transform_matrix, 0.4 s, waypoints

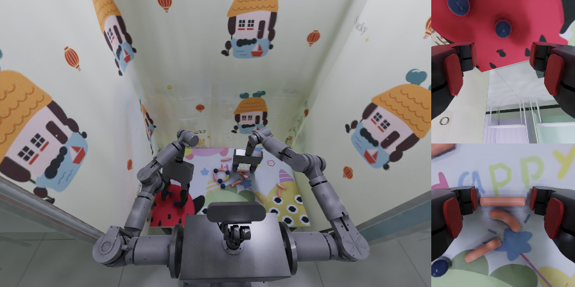R 586 -162 23, 21 -3 -98, -13 -99 0, 106. L 324 311 82, -46 20 -87, -44 -90 3, 106. Camera -124 56 1162, 65 -1 -76, -2 -100 0
right matrix: 0.969 -0.132 0.210 0.586 -0.130 -0.991 -0.026 -0.162 0.212 -0.002 -0.977 0.023; gripper: 0.106
left matrix: 0.773 -0.437 -0.461 0.324 -0.391 -0.899 0.196 0.311 -0.500 0.028 -0.866 0.082; gripper: 0.106

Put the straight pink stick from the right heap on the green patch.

right matrix: 0.968 -0.134 0.210 0.586 -0.133 -0.991 -0.022 -0.161 0.211 -0.006 -0.977 0.020
